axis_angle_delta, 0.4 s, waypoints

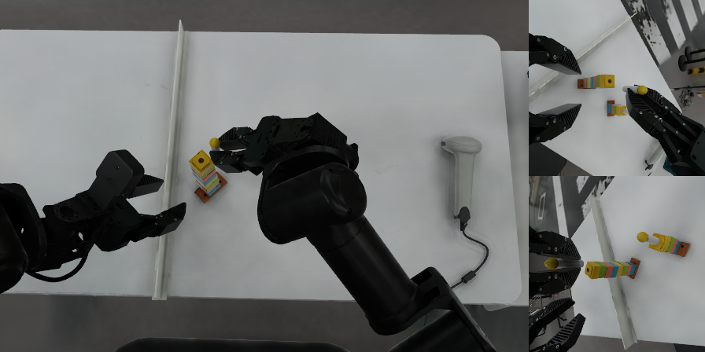R 463 55 221, 24 60 -77, -93 37 0, 13. L 389 143 191, 46 -45 -76, -70 -71 1, 51. Camera 116 -23 1155, 31 1 -95, 2 -100 0

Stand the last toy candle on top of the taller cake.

right position: -0.3 2.0 -1.2; rotation: 0.46 0.51 -0.73 0.1; gripper: 0.0
left gripper: 5.2
